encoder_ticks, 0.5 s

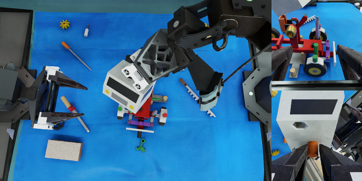R joints -3 2 -4 11 57 -143, -6 24 279, -13 58 -81, -70 52 49, 15. L joints -20 -31 72 -28 -36 19, -56 153 198, -6 -99 -12, -100 6 2, 62. Camera -136 20 657, 23 -1 -97, 1 -100 1
2016,2072,1999,2171,2693,420,15,1816,1691,2870,1726,1633,2270,62

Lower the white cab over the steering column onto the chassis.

2136,2053,2008,2005,2717,351,0,1816,1691,2870,1726,1633,2270,63
